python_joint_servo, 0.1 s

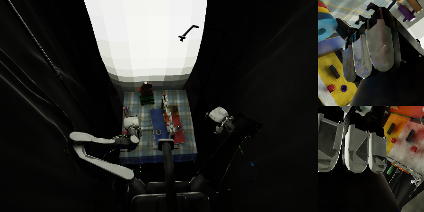R joints -95 -23 50 9 72 -40, 362 -324 124, -6 46 -89, -94 -33 -11, 86, tips 37 131 72, 41 19 87, 26 79 3, 39 82 -12, 57 74 -22. L joints 38 -55 30 95 72 -61, 360 160 55, 10 -40 -91, 97 26 0, 42, tips 22 -106 82, 23 -42 87, 19 -76 14, 35 -76 4, 52 -75 -7. Camera -126 46 1162, 52 -3 -85, -4 -100 1
right.servo_j([-1.664, -0.400, 0.876, 0.153, 1.264, -0.706])
right.gripper.move(0.086)
right.move_thumb(0.037, 0.131, 0.072)
right.move_index(0.041, 0.019, 0.087)
right.move_middle(0.026, 0.079, 0.003)
right.move_ring(0.039, 0.082, -0.012)
right.move_little(0.057, 0.074, -0.022)
left.servo_j([0.668, -0.962, 0.522, 1.663, 1.249, -1.065])
left.gripper.move(0.042)
left.move_thumb(0.022, -0.106, 0.082)
left.move_index(0.023, -0.042, 0.087)
left.move_middle(0.019, -0.076, 0.014)
left.move_ring(0.035, -0.076, 0.004)
left.move_little(0.052, -0.075, -0.007)

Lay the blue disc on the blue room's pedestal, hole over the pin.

right.gripper.move(0.088)
left.servo_j([0.663, -0.965, 0.526, 1.657, 1.258, -1.056])
left.gripper.move(0.023)
